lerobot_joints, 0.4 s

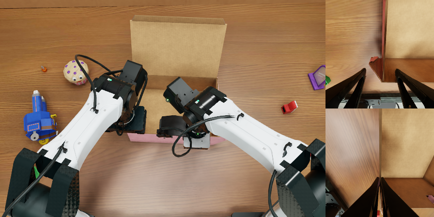R joints 40 100 70 -60 0 -47, 241 -54 89, 1 -1 -100, 100 -8 1, 2. L joints -23 98 69 -62 0 -19, 271 132 96, 0 1 -100, -8 -100 -1, 59. Camera 23 42 902, 35 -1 -94, -3 -100 0
{"right_j1.pos": 40.1, "right_j2.pos": 100.3, "right_j3.pos": 70.4, "right_j4.pos": -60.2, "right_j5.pos": 0.0, "right_j6.pos": -46.6, "right_grip.pos": 3, "left_j1.pos": -23.1, "left_j2.pos": 97.6, "left_j3.pos": 68.7, "left_j4.pos": -61.8, "left_j5.pos": -0.3, "left_j6.pos": -18.7, "left_grip.pos": 67}

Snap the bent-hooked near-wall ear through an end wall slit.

{"right_j1.pos": 40.1, "right_j2.pos": 100.3, "right_j3.pos": 70.4, "right_j4.pos": -60.2, "right_j5.pos": -0.1, "right_j6.pos": -46.5, "right_grip.pos": 0, "left_j1.pos": -23.3, "left_j2.pos": 99.0, "left_j3.pos": 70.3, "left_j4.pos": -61.8, "left_j5.pos": -0.2, "left_j6.pos": -19.4, "left_grip.pos": 48}
